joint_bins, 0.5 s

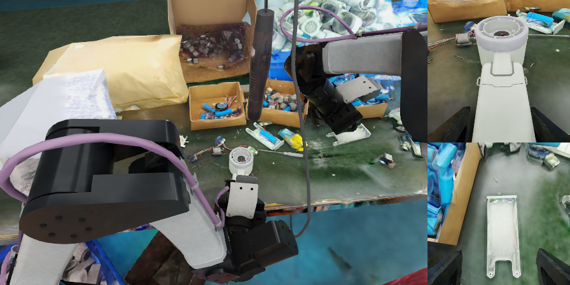R joints 21 132 101 -58 42 91, 452 -254 74, 26 -61 -75, -94 -35 -4, 61. L joints -75 124 47 21 -65 -51, 243 2 23, 94 1 -35, 0 -100 -4, 47. Camera -81 4 569, 66 10 -75, 9 -99 -4

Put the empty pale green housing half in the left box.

124 139 115 156 128 123 177 129 98 129 96 130 129 171
